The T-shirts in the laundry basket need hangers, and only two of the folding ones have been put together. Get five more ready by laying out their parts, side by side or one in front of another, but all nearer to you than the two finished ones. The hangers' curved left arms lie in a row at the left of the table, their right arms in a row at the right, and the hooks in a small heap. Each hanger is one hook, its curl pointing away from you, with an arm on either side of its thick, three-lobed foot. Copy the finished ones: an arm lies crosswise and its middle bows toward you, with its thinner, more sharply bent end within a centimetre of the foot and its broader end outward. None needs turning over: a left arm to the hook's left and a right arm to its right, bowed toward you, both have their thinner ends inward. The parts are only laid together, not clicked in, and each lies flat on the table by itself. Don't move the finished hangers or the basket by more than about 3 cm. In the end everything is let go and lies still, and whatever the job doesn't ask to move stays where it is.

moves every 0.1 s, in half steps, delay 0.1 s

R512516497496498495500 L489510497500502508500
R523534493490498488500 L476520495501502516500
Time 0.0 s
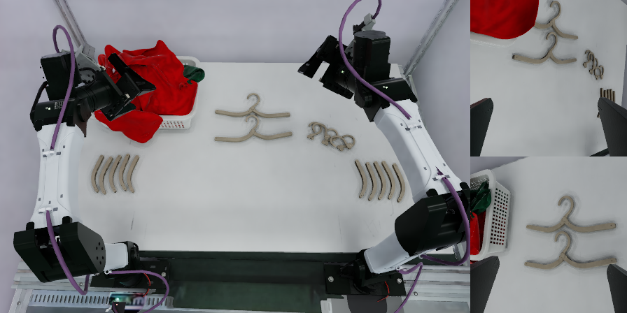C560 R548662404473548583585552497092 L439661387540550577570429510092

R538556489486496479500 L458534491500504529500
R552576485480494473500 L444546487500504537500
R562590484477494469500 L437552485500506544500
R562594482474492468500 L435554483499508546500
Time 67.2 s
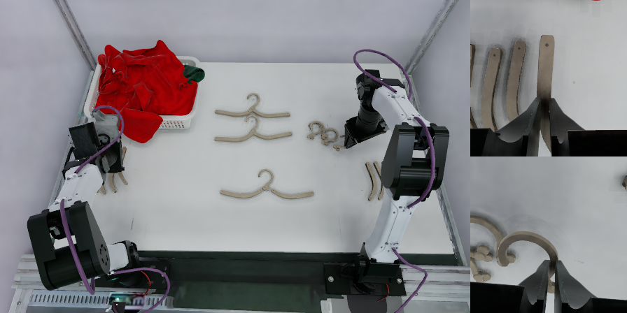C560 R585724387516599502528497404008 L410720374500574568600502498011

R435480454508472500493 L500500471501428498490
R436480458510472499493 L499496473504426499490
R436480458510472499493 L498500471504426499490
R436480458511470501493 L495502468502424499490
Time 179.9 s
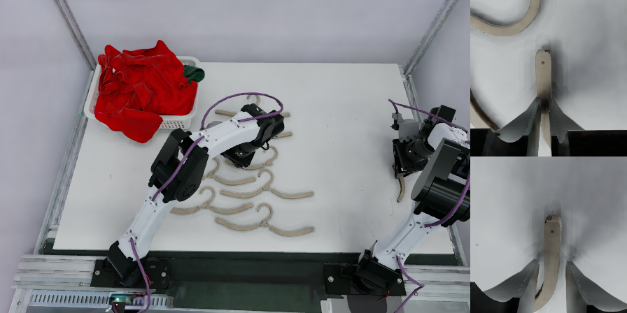C560 R622733369496597523599500517020 L495733377457589517538500593011

R500500500500500500485 L500500500498500501522
R500500500500500500490
R500500500500500500490
R500500500500500500490
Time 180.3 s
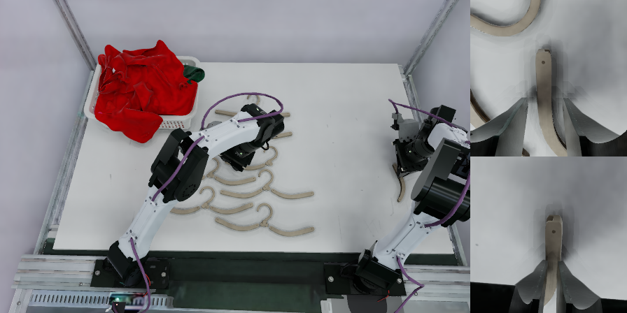C560 R622733369496597523599500517011 L495733377457589517538500593034

hold
R498466499 L500464500
R498430499 L500428500
R487410498498506501490 L493404496501502498500
R480396504502512499490 L479398485
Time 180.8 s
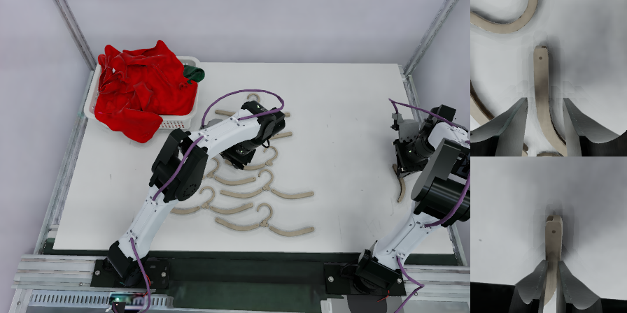C560 R621733368495597522599501517011 L495731377457589517538500593034

R455412503504526499490 L451412466498506501540
R431436499502538499490 L436408460499510498540
R411458501500546500490 L427408455501512496540
R404472499501554502490 L430414458502514493520
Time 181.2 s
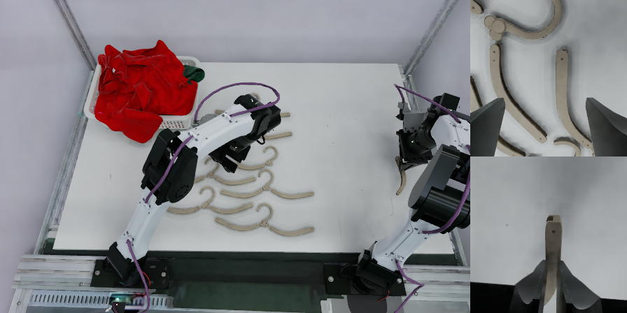C560 R617722370498597523600501505011 L489721373456588515538503593074

R409478495500558500490 L435426462504516493516
R416476499502562499490 L438436464502518493506
R418472505505562496490 L438440464502518493500
R419472507506564498490 L438440466504518493500
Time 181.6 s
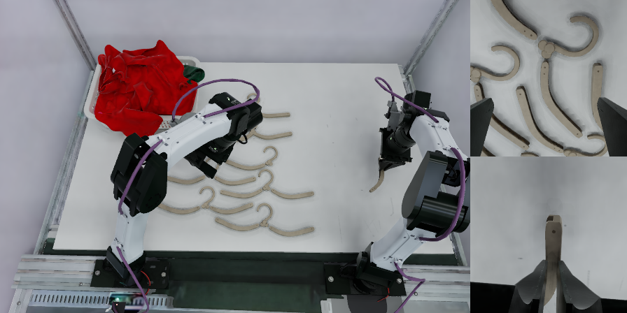C560 R603721369503598520598501481011 L478711366458589516542503591091

R420474502505564496490 L438440464504518493500
R421474502505564496490 L437442462505518494500
R420474498503564497490 L435444462505518494500
R420476496501564498490 L435446461503518495500
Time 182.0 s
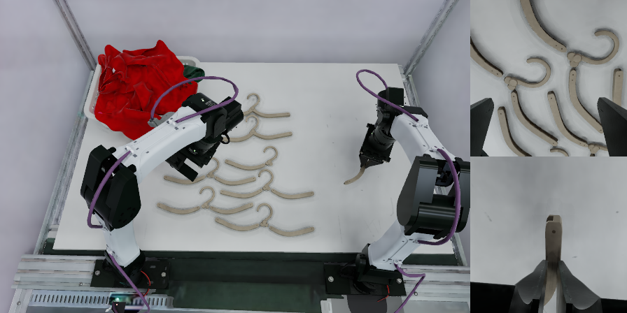C560 R590720370509598519590501456011 L468703361461590519546502589091

R422474495503566497490 L432450459501518496500
R425470499503566497490 L432452457501520498500
R424468503505566496490 L428460452498520499500
R425470507505566496490 L427464448496520501500
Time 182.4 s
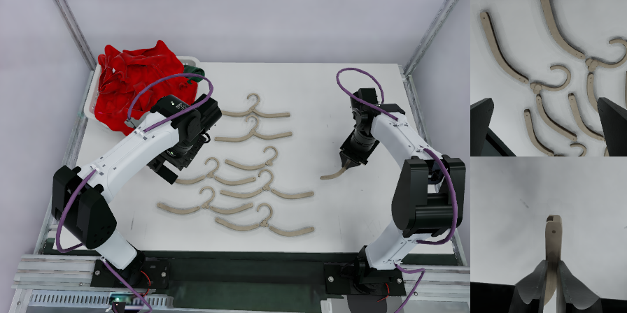C560 R577719369513598515574500433011 L458696356464590522550498587091

R424480503501564496490 L429468448496520499500
R425492499498564494490 L431472447496520499500
R451492497498548494490 L453482459496518499500
R457492496498546494490 L476490474496516499500
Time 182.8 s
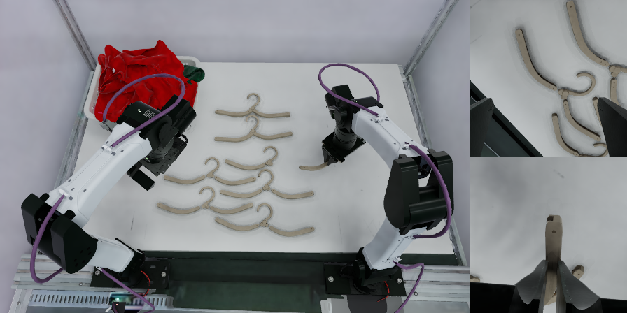C560 R564718370517598512554501416011 L446691350465590524554498584091

R464490498500542494490 L496500485496514499500
R461490501500540494490 L504506491496510499500
R468492497500528494490 L504506491498508499500
R474490495500524494490 L504506493497506497500
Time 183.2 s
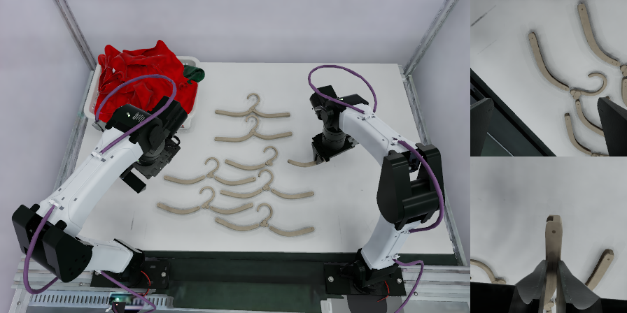C560 R559718371518598509538501408011 L444689348465590524557500582091

R480488495500522494490 L505504494497506497500
R479488498500520494490 L508500498501504496500
R478490496498516494490 L506498500
R482490495498514492490 L504498501
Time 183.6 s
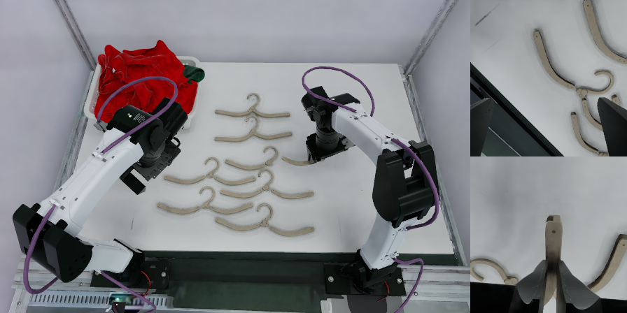C560 R554719371519598507527502404011 L444690347465591523559502581091

R484490494498514492490 L505498503
R481490493498512494490 L503498503
R485490492498510494490 L503500503
R491488492498506494490
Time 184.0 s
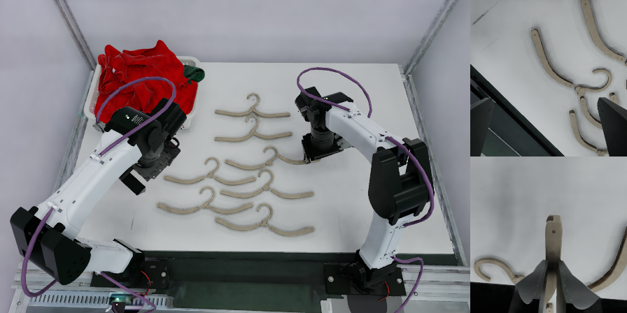C560 R551719372520598505519501402011 L444690347466591524559500581091

R496488493498502494490
R498486494498500494490
R500488492498498494490
R500488492498498494490
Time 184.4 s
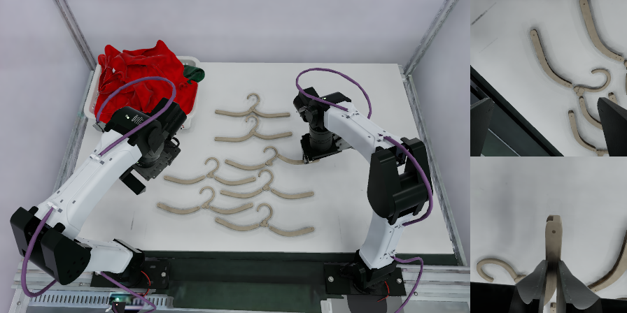C560 R550719372520598504516501401011 L444690347467591524559500581091

R500490494498498494490
R503492495
R503496497
R504500499
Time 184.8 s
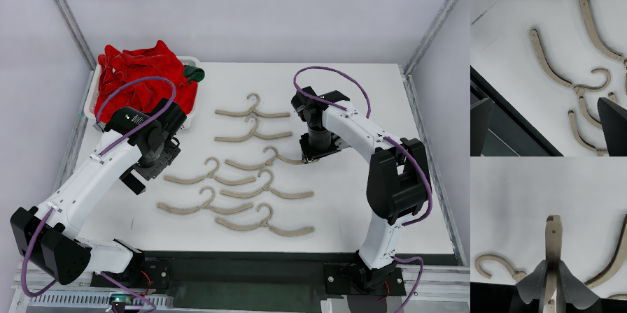C560 R550718371522597504517500401011 L444690347467591524559500581091

hold
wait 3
R494522502500498500490
R490542503500496500490
R491542505
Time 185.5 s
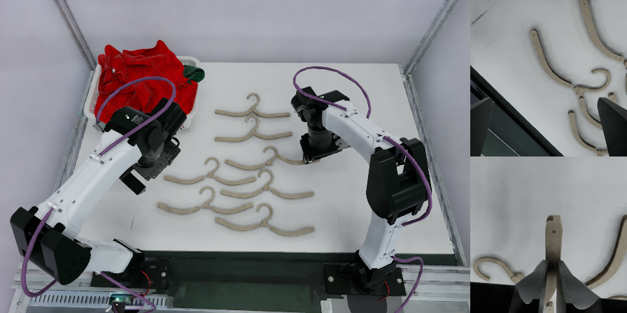C560 R550718371523597504517500401011 L444690347467591524559500581091

R492550502
R495546506
R497544505
R497536505
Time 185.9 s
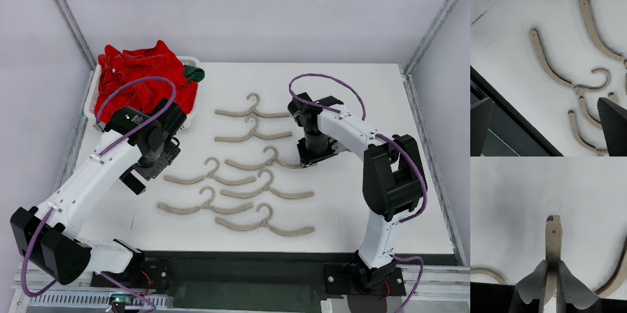C560 R550724371524597503518498402011 L444690347467591524559500581091

R497532505
R497528505
R499522502
R500518500
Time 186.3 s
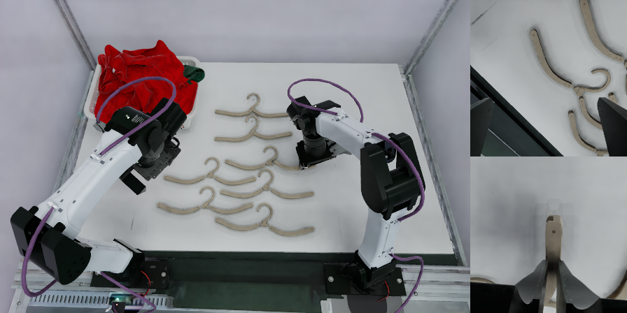C560 R549728371523597503518499402011 L444690347466591524559500581091

R500512500
R499510498
R501510498
R501510498
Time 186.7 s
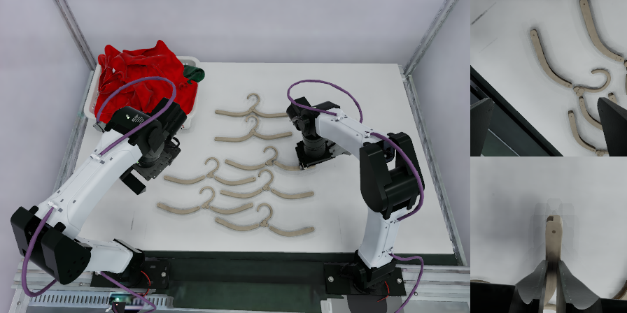C560 R549729371523597504518500402011 L444690347466591524559500581091

R501508498
R500508500
R498512501
R500514500
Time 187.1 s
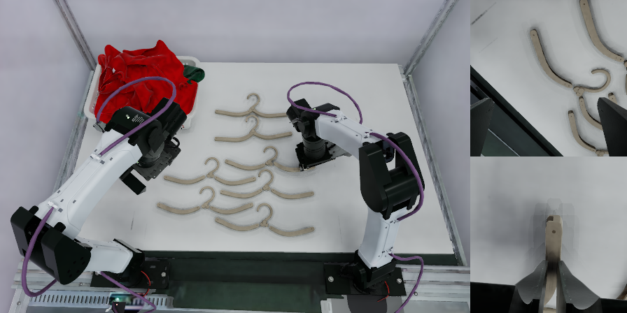C560 R549730371523597504518500402011 L444690347466591524559500581091

R500514500
R500516500
R498512501
R498508501
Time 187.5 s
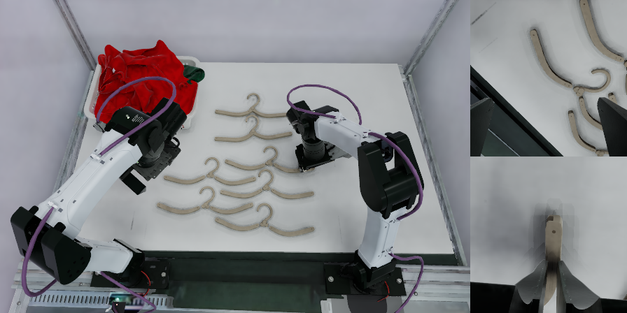C560 R549732371523597504518500402011 L444690347466591524559500581091

hold
hold
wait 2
R499502498500498500524
R499500498500498500524
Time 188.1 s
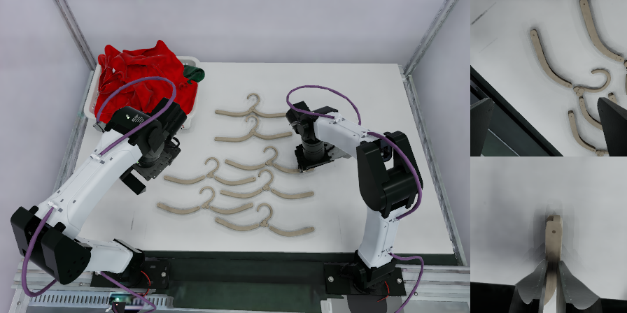C560 R549733371523597504518500402011 L444690347466591524559500581091

R500500500500498500522
hold
hold
hold
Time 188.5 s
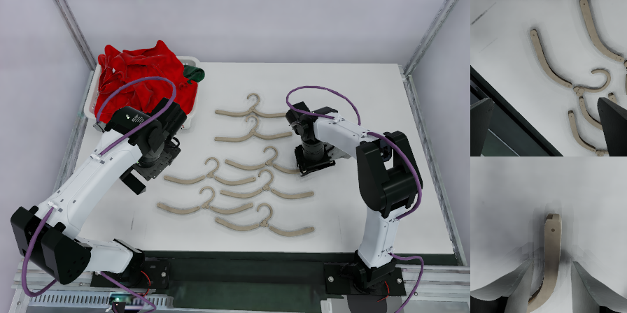C560 R549733371523597504519500402034 L444690347466591524559500581091

hold
R502462499
R502428499
R501398496502496499500
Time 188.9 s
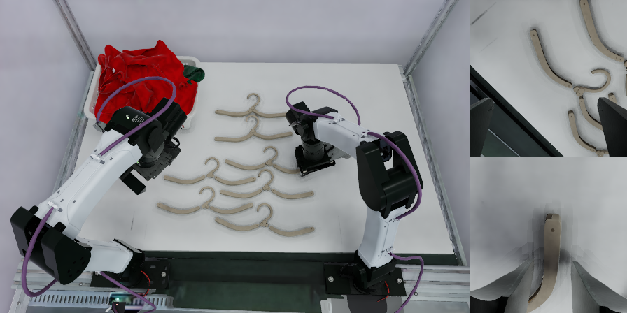C560 R549733371523597504519500402034 L444690347466591524559500581091

R498378494504492499500
R498374478505480494540
R500382463504468491540
R499390452502462487540
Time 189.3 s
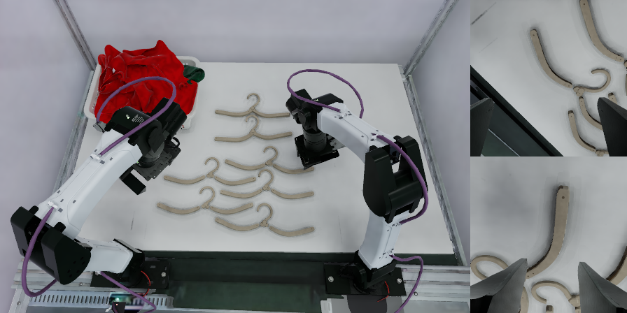C560 R548719371523597507524501403058 L444690347466591524559500581091

R503394451502458487520
R504394455504458486515
R505396459506458486505
R505408459506456486500
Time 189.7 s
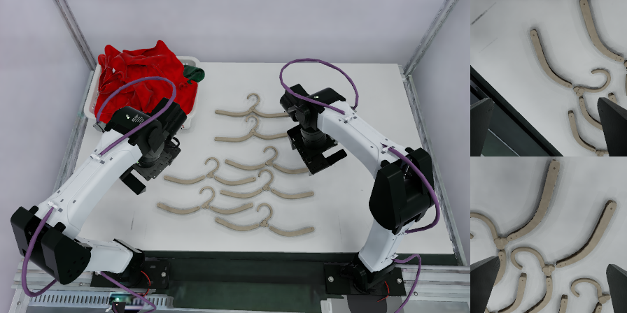C560 R546706366526596514544501410091 L444690347466591524559500581091

R505418459507456488500
R510442468505470490500
R512458482505482494500
R510470493505492496500
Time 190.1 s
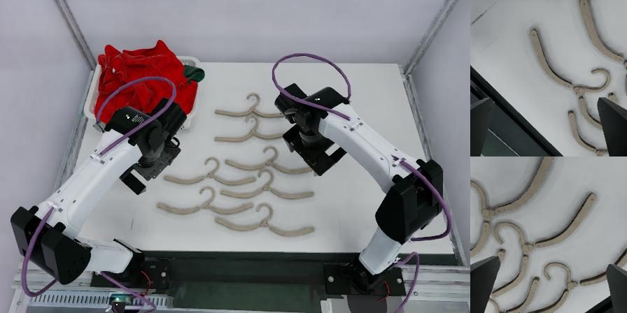C560 R545697360528594520561499420091 L444690347466591524559500581091

R508476500
R506476500
R506476500
R504478501
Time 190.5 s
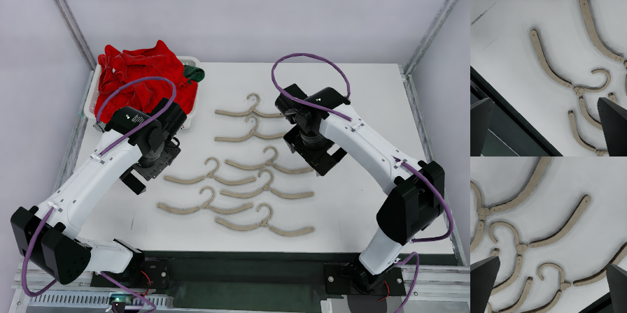C560 R545697360529593521563498422091 L444690347466591524559500581091

R502482499
R502490499
hold
R498504501
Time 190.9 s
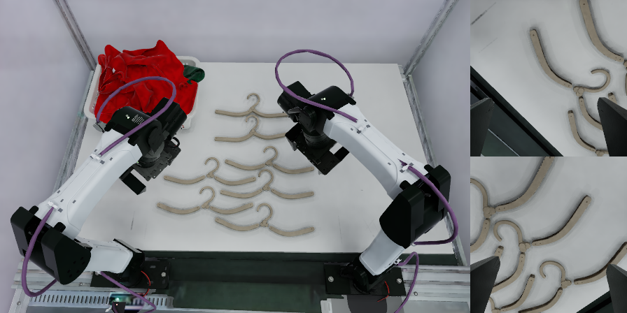C560 R546694360528593524563501422091 L444690347466591524559500581091

R498504501
R498504501
R498504501
R498504501
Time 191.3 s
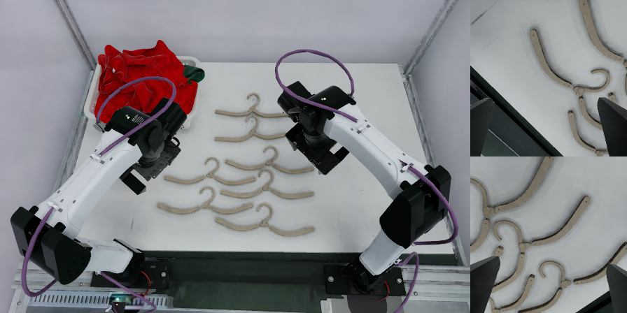C560 R546694360528593524563501422091 L444690347466591524559500581091

R498504501
R498504501
hold
hold
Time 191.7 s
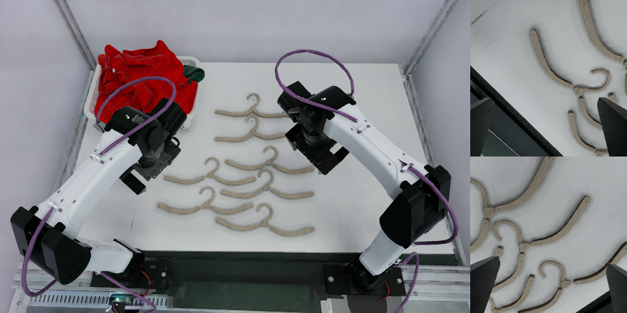C560 R546694360528593524563501422091 L444690347466591524559500581091

hold
hold
hold
hold
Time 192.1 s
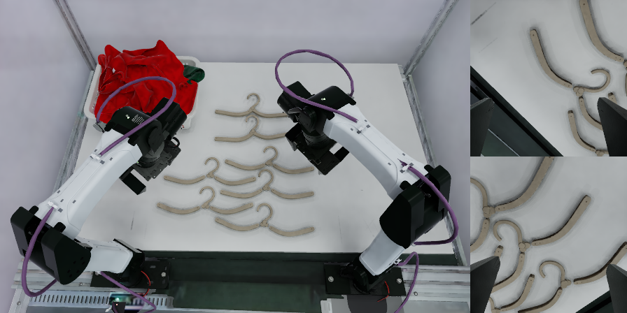C560 R546694360528593524563501422091 L444690347466591524559500581091

hold
hold
hold
hold
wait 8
done
